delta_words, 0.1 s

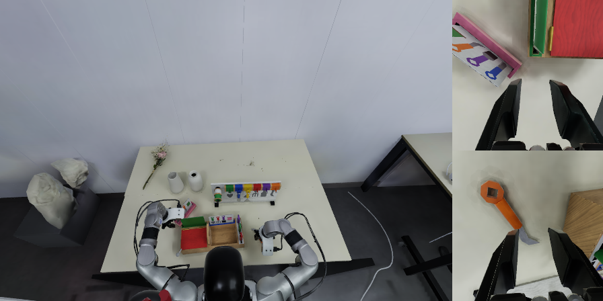R 129 1020 309, -23 97 6, -97 -23 -4, 30. L -282 961 363, 23 97 4, 11 1 -99, 30. Camera 1076, -2 76 65, 100 3 0

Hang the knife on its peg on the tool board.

R right 12 down 3 near 4 tipaway 5 ccw 9 tipright 4 open 1 L right 0 tipaway 0 open 1
